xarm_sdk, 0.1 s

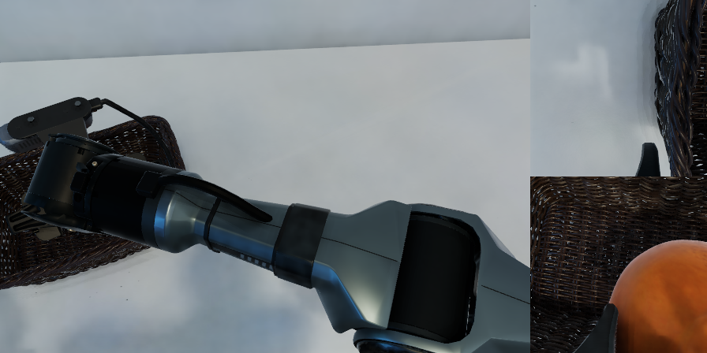R 256 226 139, 40 32 -86, 47 -88 -11, 82. L 205 406 136, 31 -21 -93, 34 -89 32, 60. Camera 3 4 611, 51 3 -86, -1 -100 -4
right.set_servo_cartesian([256.1, 225.9, 139.4, -172.4, -30.2, 24.1])
right.set_gripper_position(700)
left.set_servo_cartesian([205.4, 405.8, 136.4, 161.1, -11.9, 25.1])
left.set_gripper_position(509)

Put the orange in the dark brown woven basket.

right.set_servo_cartesian([261.0, 227.7, 150.3, -171.8, -31.9, 23.8])
right.set_gripper_position(467)
left.set_servo_cartesian([210.1, 410.8, 143.3, 161.5, -13.7, 26.0])
left.set_gripper_position(511)
